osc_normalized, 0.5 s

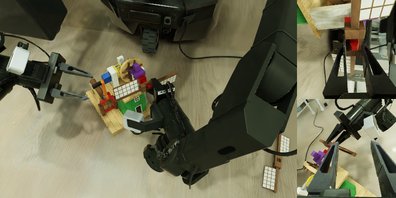R 272 -43 281, -4 100 -8, 92 0 -40, 44. L 173 91 207, -82 -54 -19, -18 -7 98, 19. Camera 516 163 642, -56 -14 -82, -25 97 0

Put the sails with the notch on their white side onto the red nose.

[0.000, 0.000, 0.000, 0.000, 0.000, 0.000, 0.10, -0.027, -0.031, -0.007, 0.000, 0.000, 0.000, 1.00]
